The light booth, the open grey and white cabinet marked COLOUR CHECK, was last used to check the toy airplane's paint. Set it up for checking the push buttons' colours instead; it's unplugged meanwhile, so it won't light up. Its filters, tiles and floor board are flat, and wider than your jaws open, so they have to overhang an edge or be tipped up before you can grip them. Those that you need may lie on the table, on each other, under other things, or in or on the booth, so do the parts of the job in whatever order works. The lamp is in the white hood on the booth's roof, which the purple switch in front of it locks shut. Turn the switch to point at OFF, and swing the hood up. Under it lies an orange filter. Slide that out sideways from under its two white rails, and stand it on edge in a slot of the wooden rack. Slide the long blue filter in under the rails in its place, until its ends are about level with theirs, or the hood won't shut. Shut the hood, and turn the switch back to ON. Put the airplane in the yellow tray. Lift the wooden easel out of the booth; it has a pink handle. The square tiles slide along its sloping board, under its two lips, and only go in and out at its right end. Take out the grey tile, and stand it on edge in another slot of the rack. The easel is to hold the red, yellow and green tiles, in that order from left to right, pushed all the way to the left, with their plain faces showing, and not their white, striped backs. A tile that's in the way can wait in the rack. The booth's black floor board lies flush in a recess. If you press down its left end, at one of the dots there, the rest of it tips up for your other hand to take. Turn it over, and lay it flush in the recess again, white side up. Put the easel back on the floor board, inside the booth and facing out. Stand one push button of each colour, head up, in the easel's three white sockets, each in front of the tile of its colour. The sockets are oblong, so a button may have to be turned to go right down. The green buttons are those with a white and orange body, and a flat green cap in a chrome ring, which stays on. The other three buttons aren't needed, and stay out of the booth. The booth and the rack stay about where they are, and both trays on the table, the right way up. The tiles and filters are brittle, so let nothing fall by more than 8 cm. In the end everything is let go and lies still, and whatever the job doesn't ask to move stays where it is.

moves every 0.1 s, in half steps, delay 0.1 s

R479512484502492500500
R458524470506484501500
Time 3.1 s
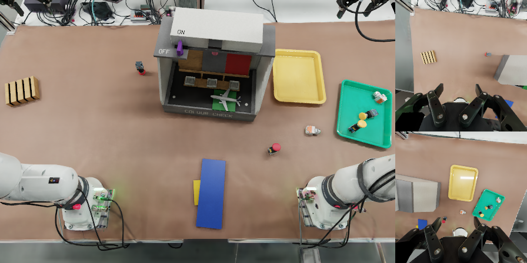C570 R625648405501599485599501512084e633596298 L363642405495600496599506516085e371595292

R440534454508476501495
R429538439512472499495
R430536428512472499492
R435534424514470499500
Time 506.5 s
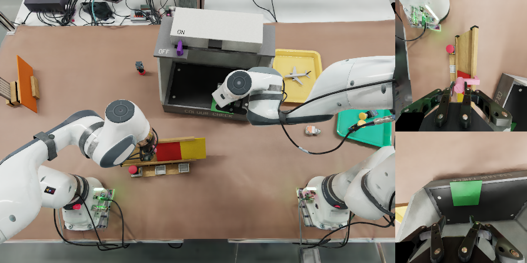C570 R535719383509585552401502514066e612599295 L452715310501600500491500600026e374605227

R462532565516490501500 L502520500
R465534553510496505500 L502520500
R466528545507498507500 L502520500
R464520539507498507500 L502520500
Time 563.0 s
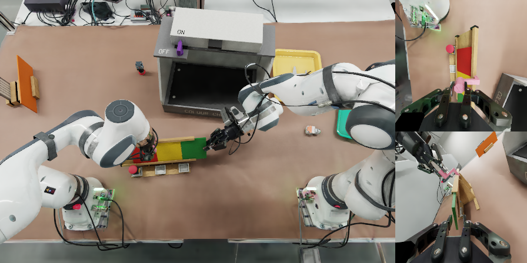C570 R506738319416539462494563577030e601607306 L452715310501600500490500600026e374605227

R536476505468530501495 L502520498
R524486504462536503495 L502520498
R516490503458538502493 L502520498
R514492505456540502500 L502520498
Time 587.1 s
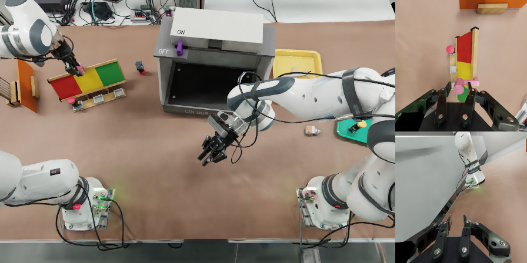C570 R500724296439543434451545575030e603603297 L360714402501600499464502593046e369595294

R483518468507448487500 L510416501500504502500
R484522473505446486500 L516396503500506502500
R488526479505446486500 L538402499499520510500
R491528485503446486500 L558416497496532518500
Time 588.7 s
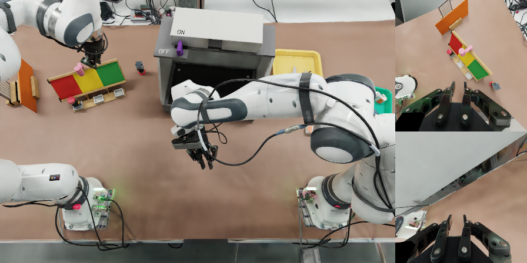C570 R509729295538566435414552503030e579622302 L395692391465594501539514591022e379593281

R518534546512448481500 L561496447498556524494
R518532546510446481500 L561496447498556524500
R518532548512446481500 L561496445498556522493
R517532552512446481500 L563496445498558522500
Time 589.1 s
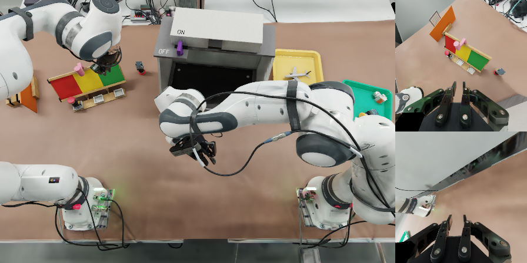C570 R512730299555568451419557488030e573628301 L405693384458591507558520579017e381593277

R515530554512446481500 L563496447500558520493
R513528555514448479500 L565496448500558520500
R511526555514448479500 L567498450502558518493
R509526557516448479500 L571498452502558518500
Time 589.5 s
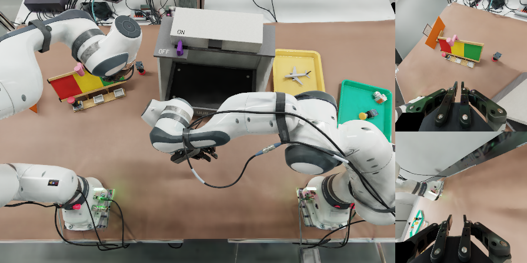C570 R514731305570567474428564473030e568635297 L415694375454587515575529560010e382593271

R507524557516448477500 L572500456503560516493
R507522559518450478500 L572500458503560516500
R505518557518450476500 L574502462503560516494
R503516556520452476500 L573502464505560516500
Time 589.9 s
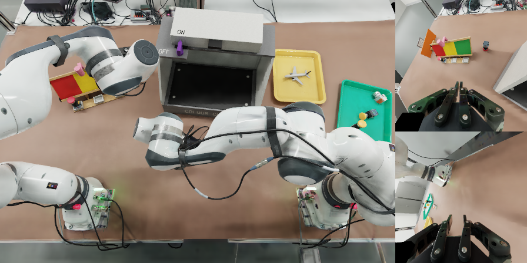C570 R514732312578563500442572463030e564639291 L426696367453584526586536537003e382593267

R499514556520452476500 L575504469505560516500
R497512556520452476500 L577506473505560514500
R497510556522452474500 L576510479503560514500
R495510554522452474500 L576512483503560514500
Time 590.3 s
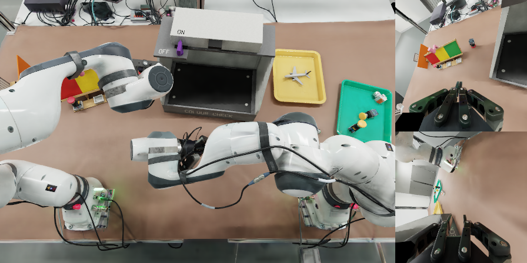C570 R512732318579555527458581459030e561642285 L437698361456581539589543512000e383593265

R497510554522454474500 L577518491503560514500
R497510552524454474500 L579524495503560514500
R497512554524452474500 L580532503501560514500
R497512554524452476500 L582540507499558514500
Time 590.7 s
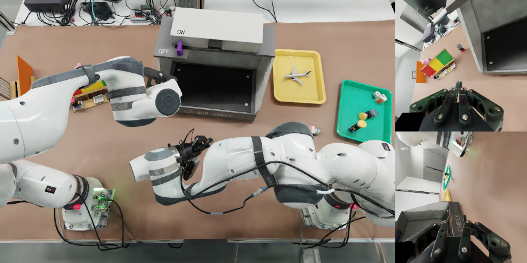C570 R509731324573542554477590462030e560644279 L447701359463576553584552485000e384593266

R497512556522450476500e500496482 L581550517499558514500
R499510556522450474500e503490484 L582556525499558514500
R501506556522450474500 L579564535497558512500
R503504554520452476500 L577570541497558512500
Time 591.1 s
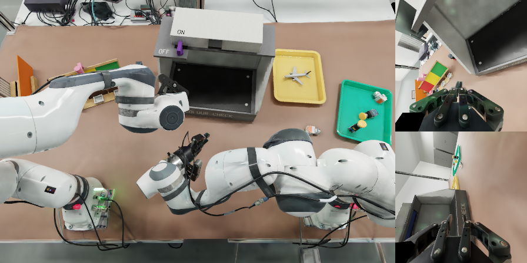C570 R506732330561529573492595469030e560643275 L455706362471573561574558466000e386593272

R505502555520450476500 L570572552497556512500
R509500555520450476500 L565574558497552510500
R513500561520450476500 L561576564495548508500
R516502564520450476500 L560576568495544508500
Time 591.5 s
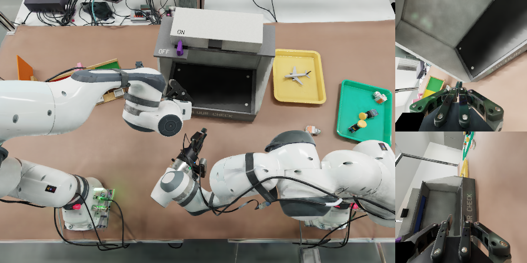C570 R504732337543516589508598479030e561640273 L461716370482571568558564449000e389595284

R522504568520448478500 L551574563496532504500
R526506571520448480500 L543572554496522500500
R528506569515460485500 L538564544494514497500
R528504565509472489500 L535552533497508494500
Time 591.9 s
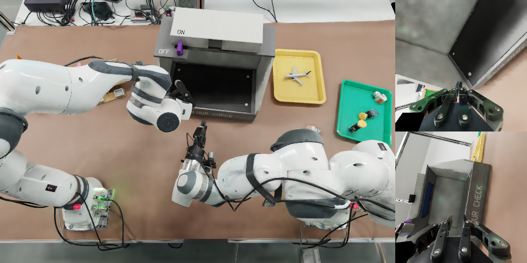C570 R505733347521503598521598492030e563636273 L463726378487571569548565442000e391599297

R523502556507480493500 L532540527499504492500
R516500548505486494500 L530528521501504492500
R515502539502490496500 L528522519501502492500
R513506535502494496500 L527520516501502492500
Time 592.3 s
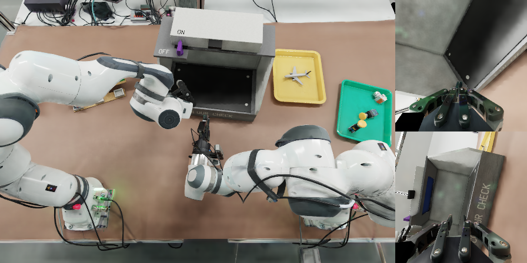C570 R507732354514500599524597496030e564634274 L463732381488572568548564440000e392602304

R511506533 L525518516501502492500
R511508533 L525518516501502494500
R511508533 L525520514501502494500
R511508533 L525520514503502494500
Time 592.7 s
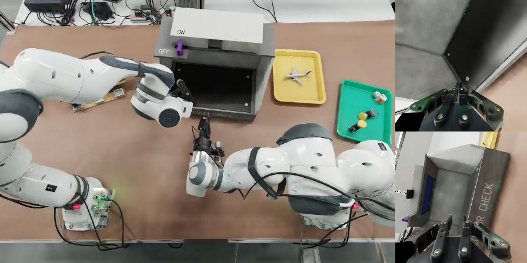C570 R507732356513500599524597497030e564633275 L463733383488573568548564440000e393603306

R511508529 L525518512503502494500
R510508523 L523512508503502494500
R510508519 L524508506503502494500
R509508515 L524504506503502494500
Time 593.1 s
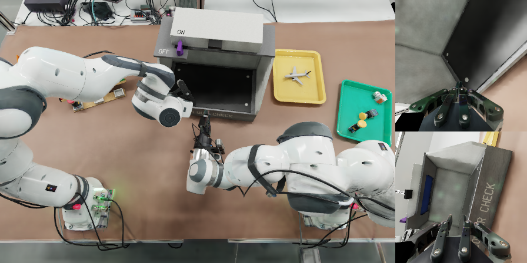C570 R507732358513500599524597497030e564633276 L463735384488573568548564440000e393604308

R509508515 L524502506503502494500
R509508515 L524502506503502494500
R509508515 L522504504501502494500
R509508513 L518504500
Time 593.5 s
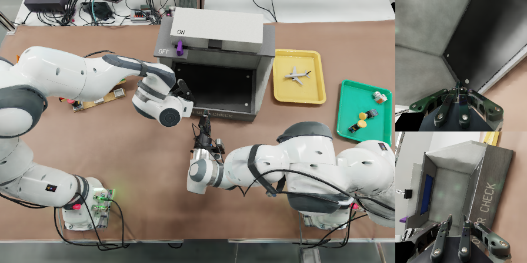C570 R508733359512500599525597497030e564633277 L465735385489572569549564440000e393605309

R507506509 L512504497
R502504504 L509502495
R498500498 L504500496
R496500496 L502498496
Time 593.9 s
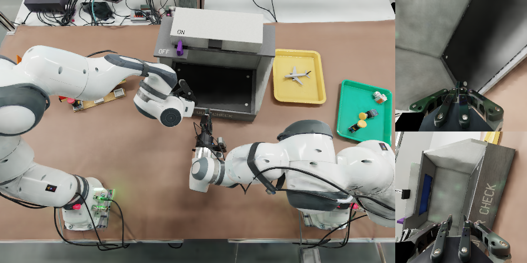C570 R509733360512500599525597497030e564633277 L466736384490573568549563440000e394605310

R496500496
R496500496
R496500496 L498496500
R498500498 L498496500
R498498498 L498496500
L498496500
L498496500
L496496500
L494508501
L492516503
L492520503
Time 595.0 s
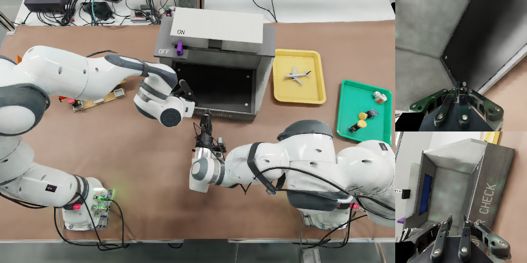C570 R508733360512500599525597497030e564633277 L467736384491572568549563440000e394605310

L492526501
L490532499
L492534499
L492536499
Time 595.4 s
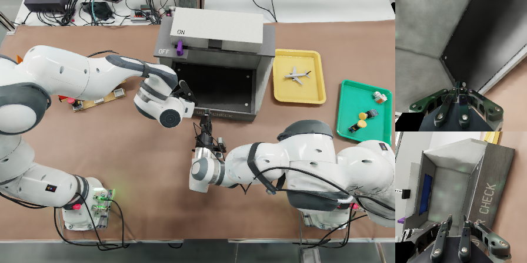C570 R508733360512500599525597497030e565633277 L467738384492572569549563440000e394606311

L492536501
L494534501
L496528502
L496522502
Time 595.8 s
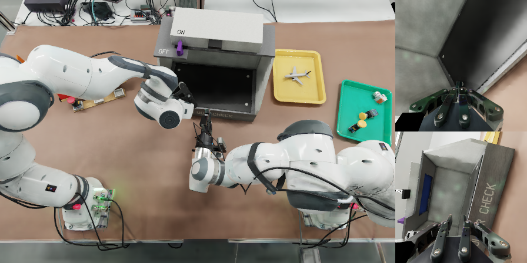C570 R508733360512500599525597497030e565633277 L466740384492572569549563439000e394607312

L496522502
L496522502
L496522502
L496522502
L496522502
L496522502
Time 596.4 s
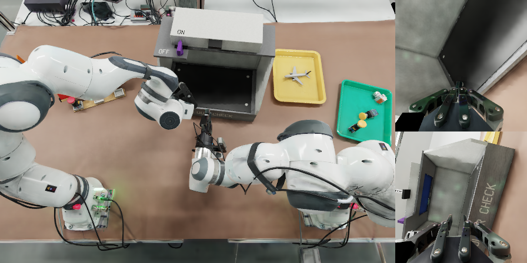C570 R508733360512500599525597497030e565633277 L466740384492572569549563440000e394607312

L496522502
L496522502
L496522502
L496522502
L496522502
L496524502
L496526502492498501500
L496528502488498501500
L496530502484498499500
L496532500482498498500
L494532499478498500500
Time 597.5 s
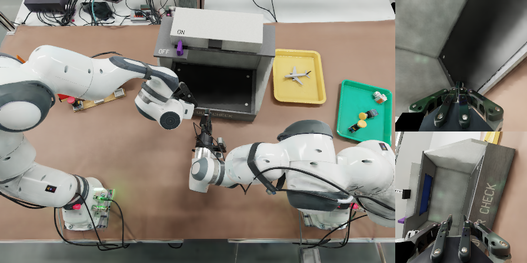C570 R508733360512500599525597497030e564633277 L467740385492572569549563440000e394607313

L494534497476498500500
L494534495474498500500
L494536495474498500500
L494536495474498500500
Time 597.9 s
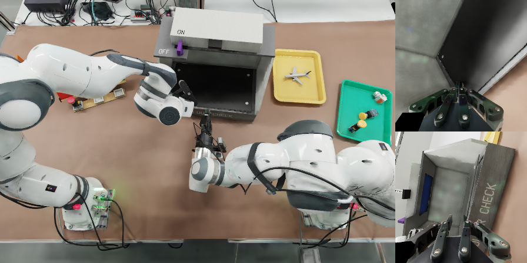C570 R508733360512500599525597497030e564633277 L467741385492576564550559436000e394607313

L494536495474498500500
L495536493474498500500
L495536493476498500500
L495534493476498500500
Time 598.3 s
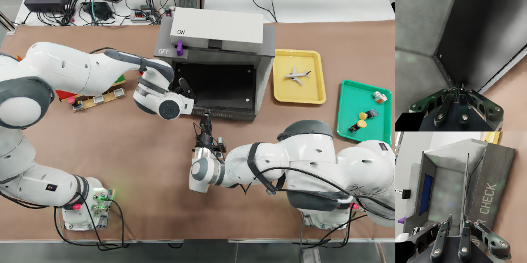C570 R508733360512500599525597497030e564633277 L467742385493580560550555433000e393608315

L495532493478498498500
L495530493482500498500
L495528491484500499500
L495526491486500501500
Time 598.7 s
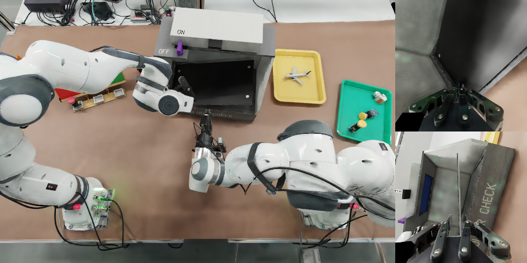C570 R508733360512500599525597497030e564633277 L466743386493581558550553432000e392608315

L495524490486500501500
L495524490486500501500
L495524490486498501500
L495524490486498501500
L495524490486498501500
L495524490486500501500
L495524490488500501500
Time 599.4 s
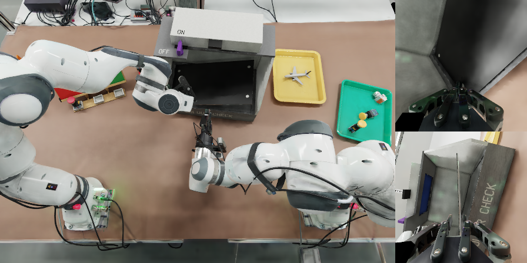C570 R508733360512500599525597497030e564633277 L466743386493582557550552431000e392608316

L495524490488500501500
L495524490488500501500
L495524490490500501500
L495524490490500499500
